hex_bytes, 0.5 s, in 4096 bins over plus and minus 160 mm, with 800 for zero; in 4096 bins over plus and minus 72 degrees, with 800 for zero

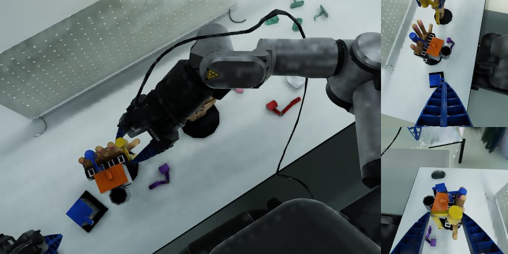R -133 776 110, -64 59 -49, -60 1 80, 53. L -263 734 -78, 39 82 41, 73 0 -69, 0. Camera 1055, 0 98 20, 100 0 0

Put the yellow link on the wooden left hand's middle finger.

8EF930A0A7D28917F9853800800800800800800FFF
